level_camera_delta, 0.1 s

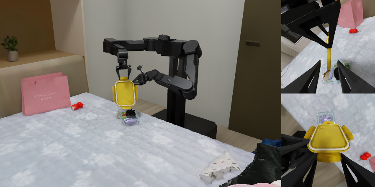R -121 536 1797, 5 97 -25, -99 1 -17, 62. L -52 569 1790, -90 27 -34, -14 56 82, 45. Camera 818, 0 34 94, 100 0 0

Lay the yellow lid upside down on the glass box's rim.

R500500500500500500459 L500500500500500500498
